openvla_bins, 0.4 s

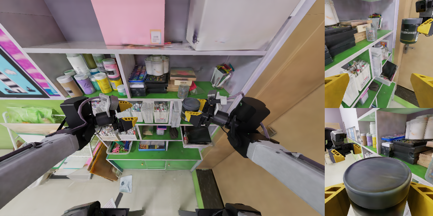R 124 1 395, -86 -34 38, 51 -56 65, 72. L -139 17 415, 88 -24 42, 47 61 -63, 90. Camera 610, 1 -74 -67

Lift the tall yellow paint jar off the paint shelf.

153 118 138 127 156 152 158 98 115 139 130 103 102 247
